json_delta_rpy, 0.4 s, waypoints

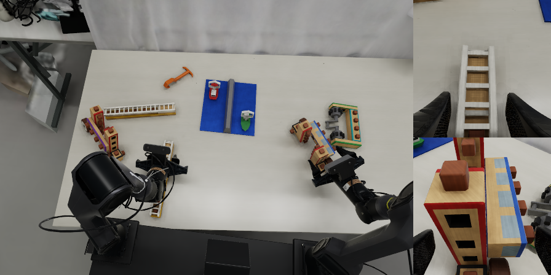R 314 -331 76, 81 33 -49, 49 -83 26, 93. L 269 189 32, 70 -1 -72, -3 -100 -1, 51. Camera -38 35 950, 39 3 -92, 11 -99 2

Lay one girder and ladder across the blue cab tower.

{"right": {"position": {"x": 10.7, "y": -2.4, "z": -3.2}, "rotation": {"roll": -0.9, "pitch": -1.0, "yaw": 0.1}, "grip": 0.95}, "left": {"position": {"x": 8.9, "y": 0.7, "z": -1.9}, "rotation": {"roll": -0.1, "pitch": -1.4, "yaw": -0.1}}}
